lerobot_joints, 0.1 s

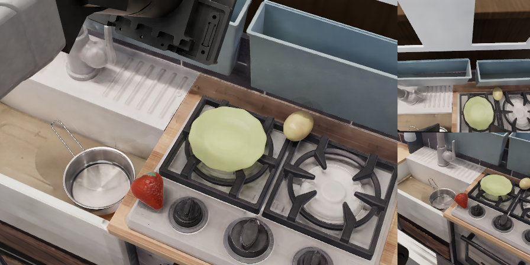R joints -1 72 72 -41 1 1, 339 -4 229, 74 -2 -67, -3 -100 -1, 74. Camera -18 -192 631, 53 24 -81, 42 -91 0
{"j1.pos": -0.5, "j2.pos": 72.4, "j3.pos": 71.9, "j4.pos": -41.5, "j5.pos": 0.6, "j6.pos": 1.1, "grip.pos": 100}

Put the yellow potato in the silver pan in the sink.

{"j1.pos": -1.6, "j2.pos": 72.4, "j3.pos": 70.2, "j4.pos": -40.0, "j5.pos": -0.3, "j6.pos": 0.4, "grip.pos": 100}
